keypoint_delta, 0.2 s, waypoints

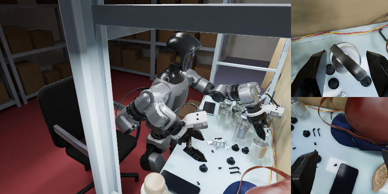R 172 387 411, 77 63 -10, -19 8 -98, 80. L 470 457 563, 44 83 -35, -64 1 -77, 51. Camera 610, 0 46 89, 100 0 0

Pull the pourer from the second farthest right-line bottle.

R500500500 L503494510479500490499500483
